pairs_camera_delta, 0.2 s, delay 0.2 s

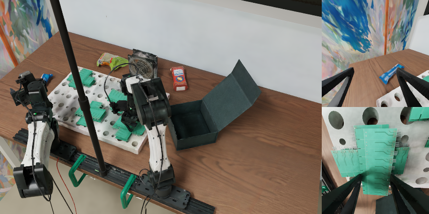R -117 76 1245, -8 69 72, 41 -63 65, 59. L -580 -90 1204, -71 -48 51, 70 -48 52, 91. Camera 1050, 1 -67 -75

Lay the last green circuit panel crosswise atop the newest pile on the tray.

R: position x=-8 y=+0 z=-2 rotation rx=-0.8 ry=-2.6 rz=+0.4 grip=-11 | L: rotation rx=+0.1 ry=+0.0 rz=+0.0 grip=+1
